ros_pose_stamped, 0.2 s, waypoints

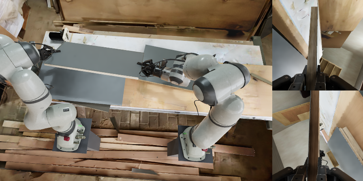R 429 -15 189, 35 93 -14, -48 5 -88, 20. L 477 547 195, 40 -87 -29, 49 -6 87, 20. Camera -193 -21 1274, 37 1 -93, 7 -100 2
right_pose: {position: {x: 0.4294, y: -0.0146, z: 0.1886}, orientation: {x: -0.688, y: 0.309, z: 0.042, w: 0.656}}
right_gripper: {position: 0.0195}
left_pose: {position: {x: 0.4773, y: 0.5468, z: 0.1955}, orientation: {x: 0.729, y: 0.333, z: 0.000, w: 0.598}}
left_gripper: {position: 0.0196}

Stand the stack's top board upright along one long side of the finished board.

right_pose: {position: {x: 0.4405, y: -0.0476, z: 0.1968}, orientation: {x: -0.684, y: 0.350, z: 0.041, w: 0.639}}
right_gripper: {position: 0.0001}
left_pose: {position: {x: 0.4903, y: 0.5126, z: 0.2068}, orientation: {x: 0.728, y: 0.352, z: -0.016, w: 0.588}}
left_gripper: {position: 0.0000}
